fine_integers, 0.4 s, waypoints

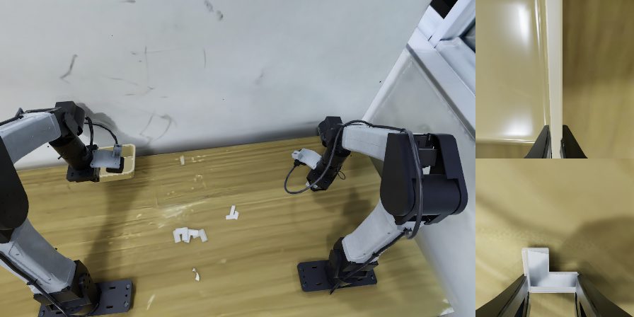R 264 -329 15, -3 1 -100, 72 -69 -2, 34. L 315 337 51, 0 -1 -100, -100 -9 0, 8. Camera -79 3 729, 54 -11 -84, -10 -99 6
26353,-32867,1545,-28751,-12247,356,3403,31511,33687,5072,23173,-21113,26,812

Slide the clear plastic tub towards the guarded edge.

26204,-33196,1535,-28684,-12430,368,3056,31384,33627,4830,23135,-21021,-272,560
